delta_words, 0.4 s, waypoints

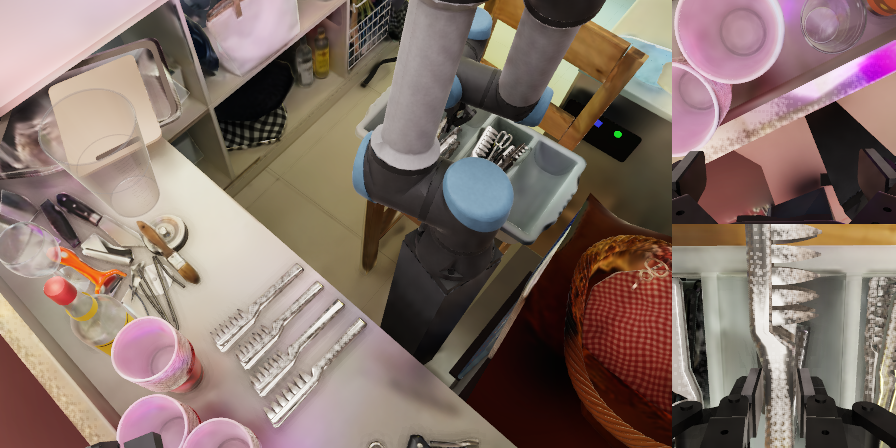R 248 984 772, -1 100 -2, -78 0 63, 19. L -214 642 -22, 0 100 -1, 37 -1 -93, 85. Camera 960, 0 89 46, 100 0 0

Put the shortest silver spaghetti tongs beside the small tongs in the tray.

R right 35 down 59 away 44 tipaway 0 close 19 L right 0
